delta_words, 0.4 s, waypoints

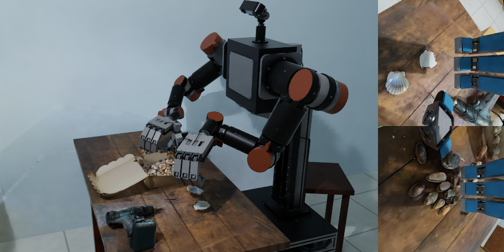R -140 837 1930, -17 98 -3, 82 16 54, 35, tips -99 -64 137, -100 -112 136, -73 -126 131, -48 -145 129. L -19 721 1412, 6 99 11, 14 10 -99, 14, tips -99 72 131, -88 97 123, -61 110 119, -34 123 112. Camera 859, 0 34 94, 100 0 0

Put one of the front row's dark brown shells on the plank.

R down 3 near 1 tipaway 0 close 7t500500500i503505497m502504498r503505497 L down 1 tipaway 0 open 2t501500500m501498498r500500500
